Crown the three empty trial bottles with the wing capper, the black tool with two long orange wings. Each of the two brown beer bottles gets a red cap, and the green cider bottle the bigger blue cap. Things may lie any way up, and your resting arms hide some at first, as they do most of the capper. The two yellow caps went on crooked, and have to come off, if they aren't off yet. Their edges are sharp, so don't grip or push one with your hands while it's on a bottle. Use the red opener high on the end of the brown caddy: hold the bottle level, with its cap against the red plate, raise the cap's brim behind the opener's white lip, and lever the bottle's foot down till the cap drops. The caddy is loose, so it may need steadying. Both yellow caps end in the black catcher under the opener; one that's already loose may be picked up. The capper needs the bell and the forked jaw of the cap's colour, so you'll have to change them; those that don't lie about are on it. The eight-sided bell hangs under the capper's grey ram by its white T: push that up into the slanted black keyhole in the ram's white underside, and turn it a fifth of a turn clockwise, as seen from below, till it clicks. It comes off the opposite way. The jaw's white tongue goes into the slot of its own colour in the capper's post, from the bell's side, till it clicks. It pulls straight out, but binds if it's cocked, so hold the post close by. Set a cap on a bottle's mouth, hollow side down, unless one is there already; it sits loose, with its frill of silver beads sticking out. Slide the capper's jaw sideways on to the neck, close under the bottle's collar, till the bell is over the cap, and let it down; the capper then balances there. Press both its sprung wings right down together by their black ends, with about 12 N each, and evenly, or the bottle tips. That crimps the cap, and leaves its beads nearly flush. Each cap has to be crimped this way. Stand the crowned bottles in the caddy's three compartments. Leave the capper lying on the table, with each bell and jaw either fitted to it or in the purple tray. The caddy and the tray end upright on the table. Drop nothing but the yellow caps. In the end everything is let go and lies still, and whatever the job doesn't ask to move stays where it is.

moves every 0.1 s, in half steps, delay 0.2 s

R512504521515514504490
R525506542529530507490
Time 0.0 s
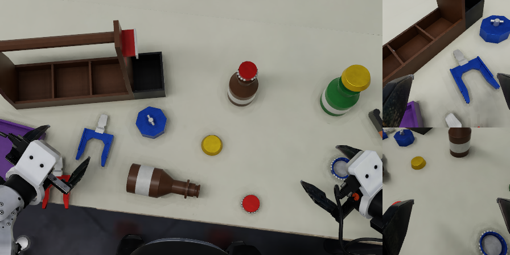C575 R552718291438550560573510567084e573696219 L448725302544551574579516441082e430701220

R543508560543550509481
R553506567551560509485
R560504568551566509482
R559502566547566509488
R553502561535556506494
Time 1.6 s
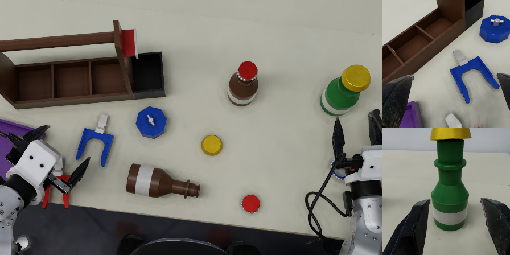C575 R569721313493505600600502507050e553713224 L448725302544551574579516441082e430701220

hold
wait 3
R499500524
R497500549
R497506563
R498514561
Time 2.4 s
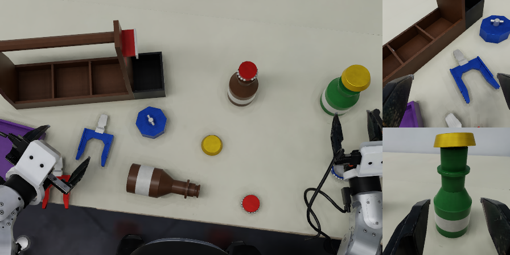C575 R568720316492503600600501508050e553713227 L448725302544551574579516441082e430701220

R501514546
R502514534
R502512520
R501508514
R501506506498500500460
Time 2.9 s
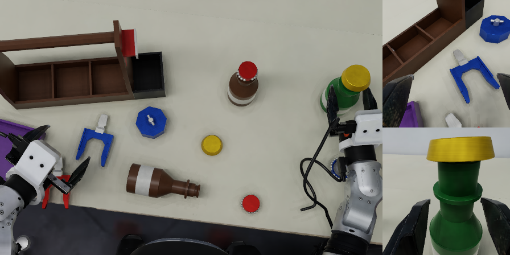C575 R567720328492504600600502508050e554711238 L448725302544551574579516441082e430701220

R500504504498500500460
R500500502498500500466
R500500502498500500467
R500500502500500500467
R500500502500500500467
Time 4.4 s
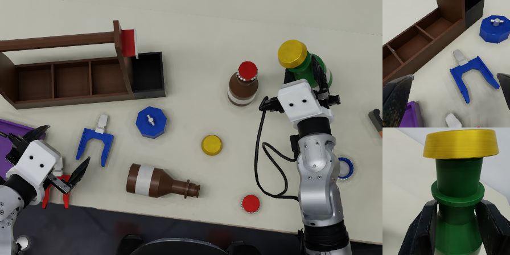C575 R542705333491512599585449514034e553709244 L448725302544551574579516441082e430701220

R414464519520496421490
R426470522522496421490
R424482524522492421490
R414490525520488423490
R406508520516486440490
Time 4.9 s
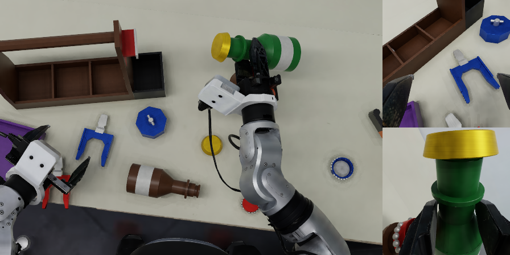C575 R522701338490510599540409513034e549704256 L448725302544551574579516441082e430701220

R403522516509486455490
R429528512505494473490
R449522509504500481490
R473514507505508487490
R485508508505514489490
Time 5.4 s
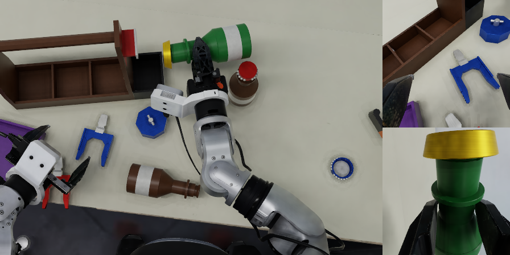C575 R502709340483514598504401514034e538700263 L448725302544551574579516441082e430701220

R474492503509516493490
R464480500513516493490
R460472500515510494490
R464470504513508495490
R481472506512504497490
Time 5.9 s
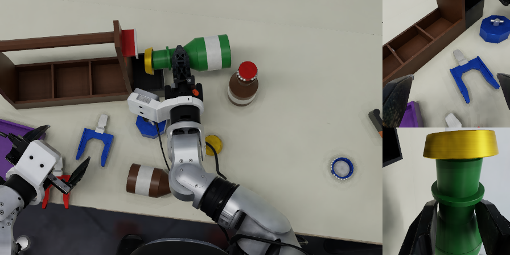C575 R494714339491517598500401517034e527699262 L448725302544551574579516441082e430701220

R490476505510502499490
R494478503510500499490
R494478503510500499490
R490478501508498499490
R488476501508498499490
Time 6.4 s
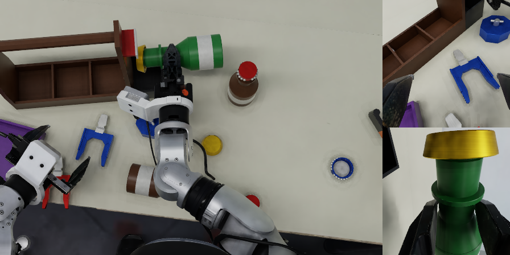C575 R492714340495515599499401515034e521697262 L448725302544551574579516441082e430701220

R490478501508496499490
R492484501506498499490
R494490501
R498496500
hold
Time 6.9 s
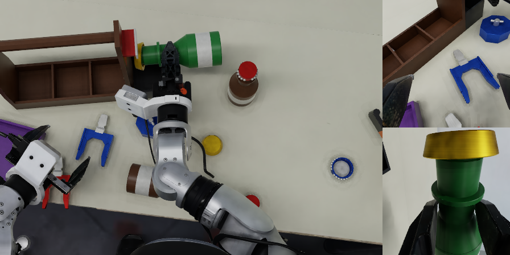C575 R491711340495512599499401512034e521697262 L448725302544551574579516441082e430701220

hold
hold
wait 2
R492490499502500502490
R486480498502500504490
R484484498
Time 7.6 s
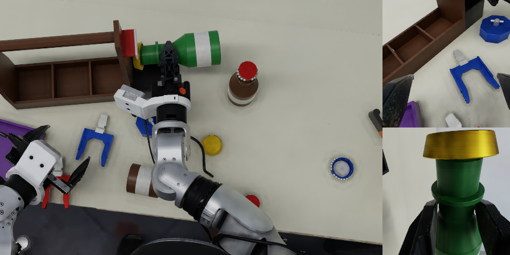C575 R491710340495511599499401511034e520697262 L448725302544551574579516441082e430701220

R488494497
R494502499
hold
R500488500
R502474500
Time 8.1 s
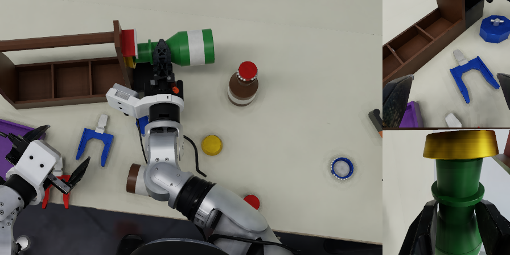C575 R488708339494510599500401510034e519696262 L448725302544551574579516441082e430701220

R500476500
R496488498
R496506498499500514490
R496510498497500528490
R496516498496500539490
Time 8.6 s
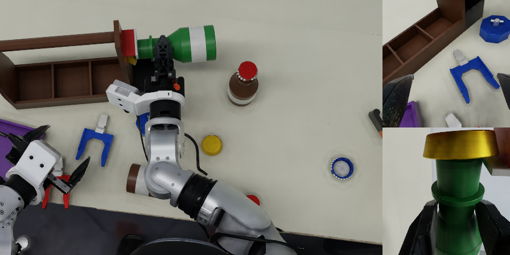C575 R489705340495510599501401510034e520695263 L448725302544551574579516441082e430701220

R496518498494498541490
R496518498496498543490
R494520501494500543490
R492520499494500541490
R488522497494498541490
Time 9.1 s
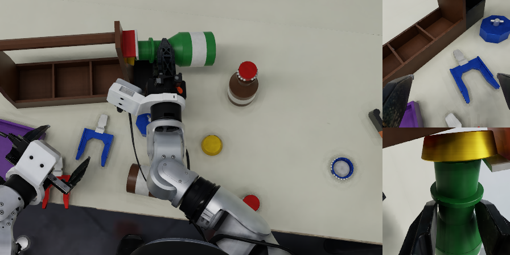C575 R489707340492510599526404511034e520698261 L448725302544551574579516441082e430701220

R487520495494496539490
R486516498496496539490
R486514498496496537470
R481510496498494536470
R481508494497494525470
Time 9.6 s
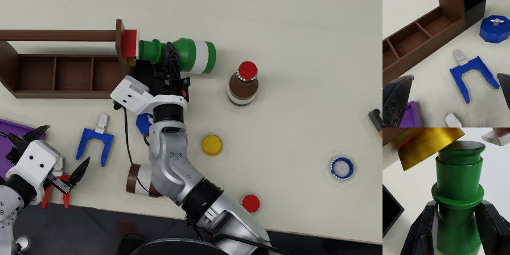C575 R489711340492511599550415513032e519700259 L448725302544551574579516441082e430701220

R483506494498494514490
R498508496499496508490
R512514497499496506490
R524516475499496506490
R523512453498494504490
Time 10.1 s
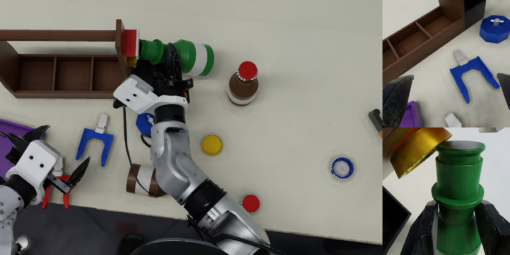C575 R490713340491510599559421514032e520701258 L448725302544551574579516441082e430701220

R508502459500494504490
R488486479502492504490
R481490494502492504490
R487502495498494502490
R489502495
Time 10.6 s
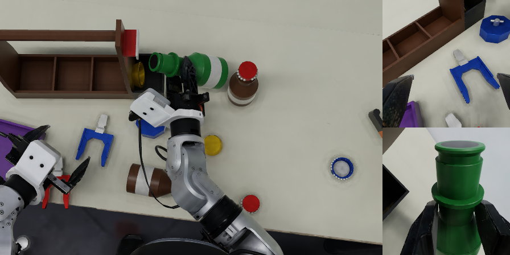C575 R495715335490510599560421514032e526707254 L448725302544551574579516441082e430701220

R487502495
R489500495
R494502497
R496504496
R498504498
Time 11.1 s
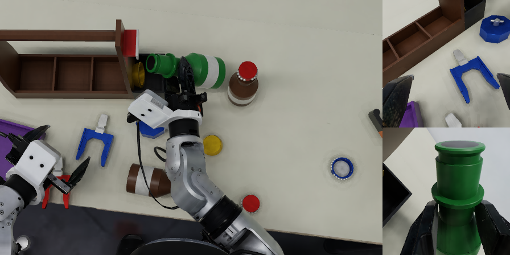C575 R494715335488510599560421515032e526707254 L448725302544551574579516441082e430701220

hold
hold
hold
R509500491508484503490
R518500482519468506490
R514492462520456522490
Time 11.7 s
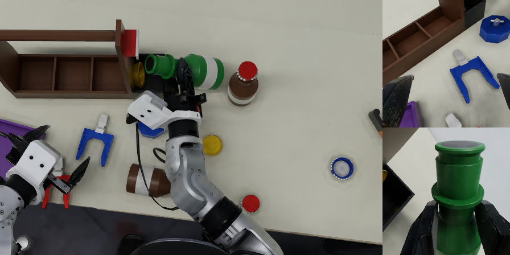C575 R494715334486511598561422517032e528707253 L448725302544551574579516441082e430701220

R490480445516448539490
R489478453500466560490
R497472470488484576490
R511474505476508581490
R525482529470522578490
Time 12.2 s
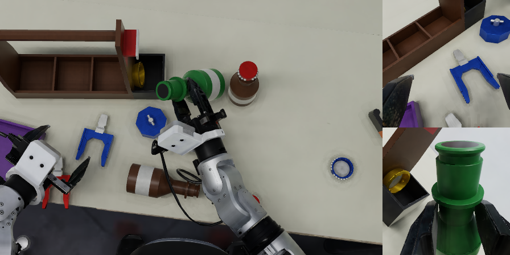C575 R495716325460498592571436530032e540712246 L448725302544551574579516441082e430701220

R538490558469534570490
R550500577466544562490
R548526571471540545490
R540554554477532531490
R525564529486518516490
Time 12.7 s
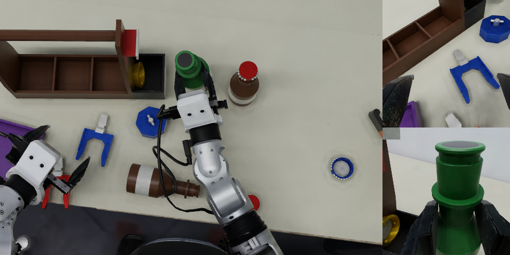C575 R500712335482499598598488518032e531712247 L448725302544551574579516441082e430701220

R511552513495508507490
R502526502
R498508500
R498508500
R498508500
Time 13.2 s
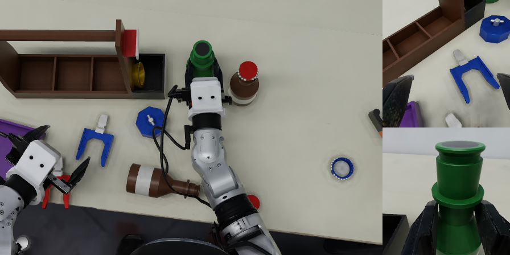C575 R505720340494504600600500506032e527708252 L448725302544551574579516441082e430701220

R498508500
R496508498
R498508498
R500508500
R500508500
R500508500
R500506498
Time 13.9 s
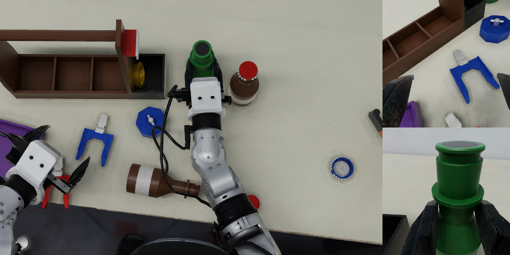C575 R505720340494504600600499506032e527708252 L448725302544551574579516441082e430701220

R500506498
R500506498
R500506498
R500506498
R500506498
R500504498
R500504498
R500504498
R500504500
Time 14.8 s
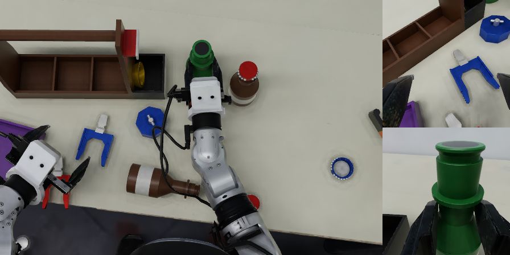C575 R504720340493504600600499507032e527708252 L448725302544551574579516441082e430701220

R500504500
R500504500
R498500500e504500502
R496496500502498502490e513498509
R494494501e524494516
R496496500e528490521
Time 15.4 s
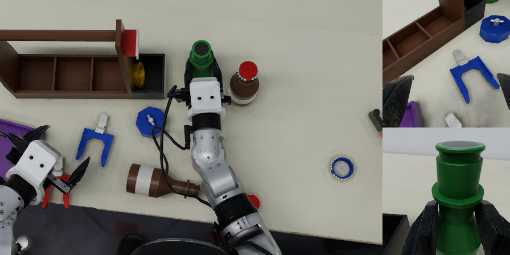C575 R504720340493504600600499507032e527708252 L448725302544551574579516441082e430701220

R498502500498500502490e528488521
R500504500e520490516
Re509494507
hold
hold
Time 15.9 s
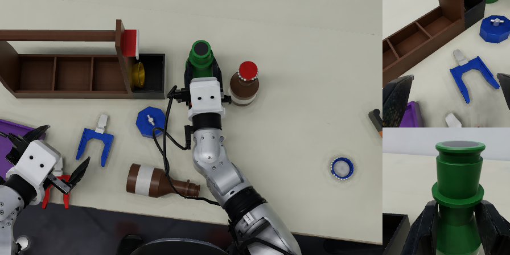C575 R504720340492504600600499508032e532706256 L448725302544551574579516441082e430701220

hold
hold
R502502502498502500519
R502502502498502500519
R502502502498502500516
R504484504504502504500
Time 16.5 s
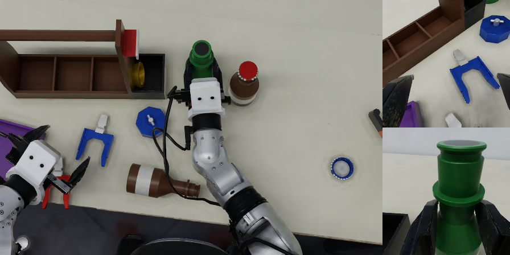C575 R504722340492505600600498508040e533706256 L448725302544551574579516441082e430701220

R504484504504502504500
R502484504
R502492502
R503492472
R506490441
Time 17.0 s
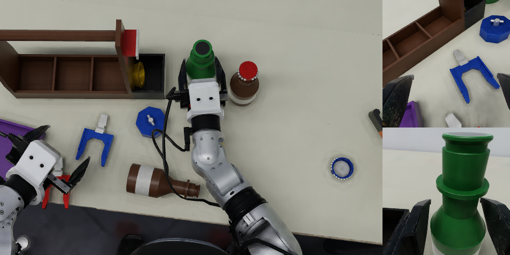C575 R504722339492506599600499508049e533707255 L448725302544551574579516441082e430701220

R499490418
R493482414
R526492425492500501500
R564504437481504506500
R598514435469504507508
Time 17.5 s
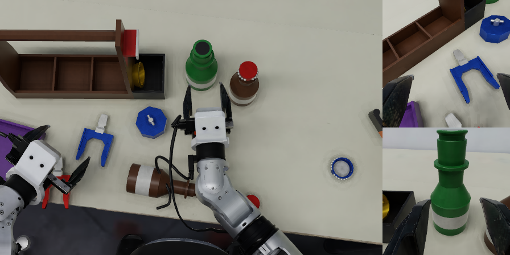C575 R507722326493507600600500507049e541712245 L448725302544551574579516441082e430701220

R613518430461506510508
R619518425457504509508
R619520425454504507505
R621520425452506505507
R621518423452506507505
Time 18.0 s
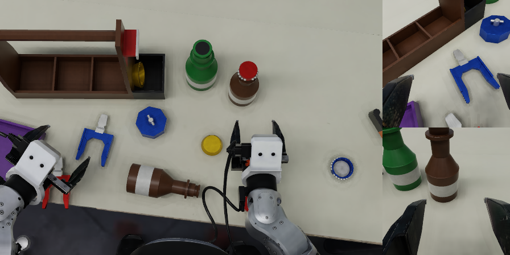C575 R531727310498533594600504500059e559709230 L448725302544551574579516441082e430701220

R622516419452508505500
R624512416454512501500
R610514434463514496500
R598516453471514491500
R566514477483512494500
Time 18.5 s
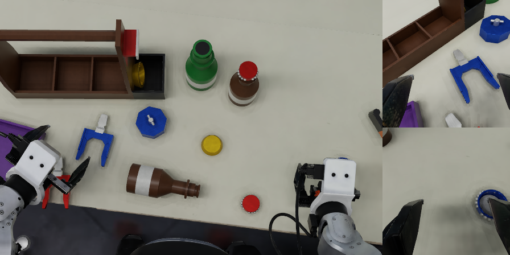C575 R558732292504565576600503492064e573695217 L448725302544551574579516441082e430701220

R537508486492508497500
R517504492496504498500
R515504492
R513504495
R515502494
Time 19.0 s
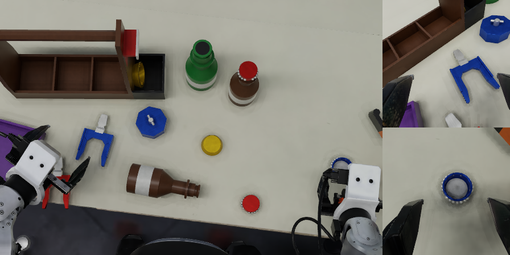C575 R566733288508571570599500488064e576690215 L448725302544551574579516441082e430701220

R512502495
R508502497
hold
hold
hold
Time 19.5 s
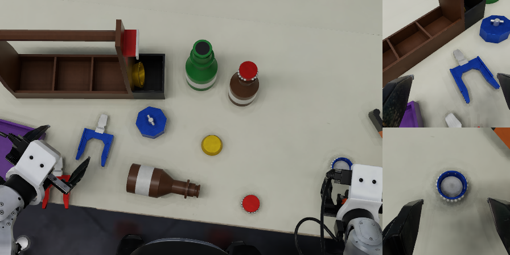C575 R568733287510572569599499487064e576690215 L448725302544551574579516441082e430701221

hold
R500522522 L530486501494512479500
R501544544 L559472502487522457500
R502550540 L586454499479534432495
R506544521 L600446493473542420495
R503526512 L607442489469546415492
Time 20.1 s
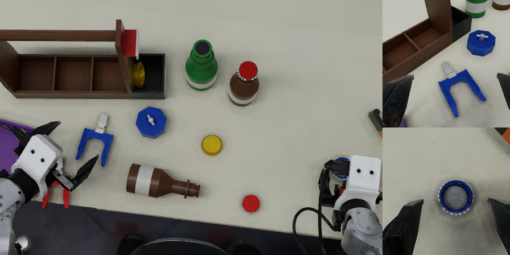C575 R568737292509571570599501487064e575693218 L454722302558546568575502434081e430702225

R501512510 L607442487467548415492
R499506506502500500495 L605444485465548415492
R498504502502500500495 L603442487463550415492
R498504500500500500492 L603442489459550418492
R498504500500500498492 L601442489459552418492
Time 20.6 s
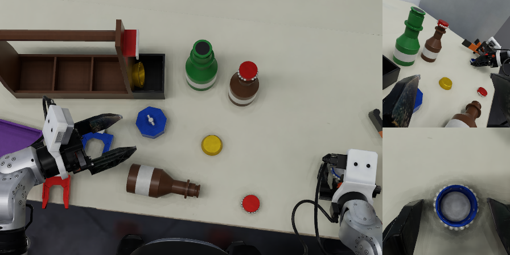C575 R569741295509572569599500487062e574695222 L479708301593507535534451420068e435706240

R500504500500500498492 L601442489458552422494
R500502498500500498492 L600440491456552424500
R500502498498500498492 L594442492461544440500
R500502498498500500492 L586446491469536453500
R492470499506494501492 L553466492483522476500
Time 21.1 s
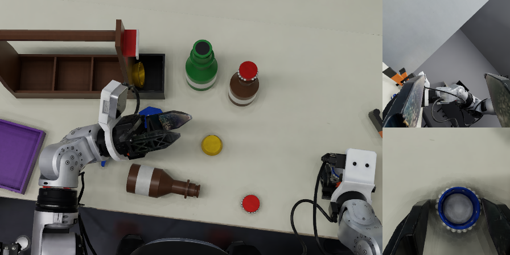C575 R568741295509571570599500487049e574695221 L502694300589456507469428438058e449710254

R484436500515488504492 L526482495493512489500
R449406515541470512492 L510492495500506498500
R417388533564454519495 L510490495502506498500
R407384534580444518506 L509490493502506498500
R411378532588440513500 L507490493502506498500
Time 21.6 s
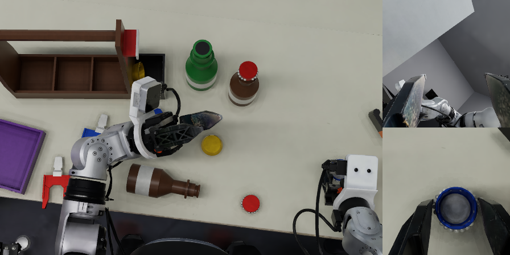C575 R564734294499565576600505497044e575693217 L510689299582444504453427450058e457711258

R414380521591438506500 L506492495
R416388509591438502500 L504494498
R415398499589440501500 L502496498
R415398497589440501500
R415402493589444501500
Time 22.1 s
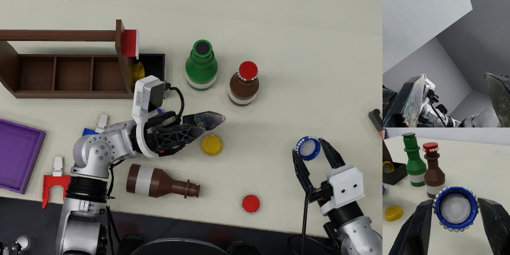C575 R545712299457509590590502543044e570698213 L511688299582443501451428451058e457710258

R417406491589446501500
R414410489589448503500
R416412489587452503500
R430428489573462502500
R445440490561472502500
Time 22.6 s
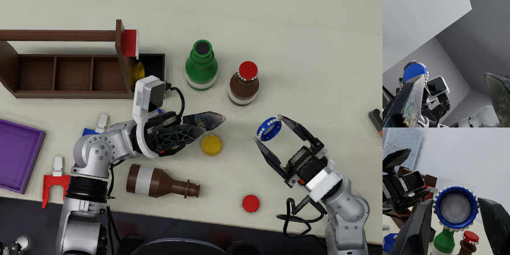C575 R525690300426457552566465566044e561709229 L511688298582443501451428451058e457710258

R469466491534484502500
R487484491516492502500
R497492492506496501500
R497488492506498503500
R497488494506498503500
